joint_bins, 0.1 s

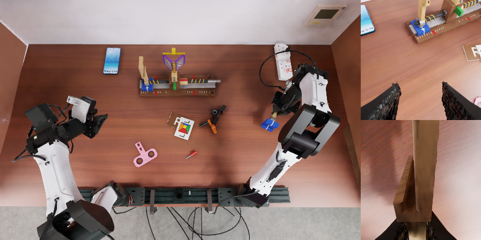R joints -25 129 105 -77 0 4, 351 -413 71, -17 9 -98, -49 -87 1, 14. L joints 33 70 55 -49 45 50, 287 298 211, 64 -42 -64, -48 -87 9, 40. Camera 38 5 903, 31 0 -95, 0 -100 0

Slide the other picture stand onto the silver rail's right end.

128 127 127 129 128 128 0 128 128 128 128 128 128 120
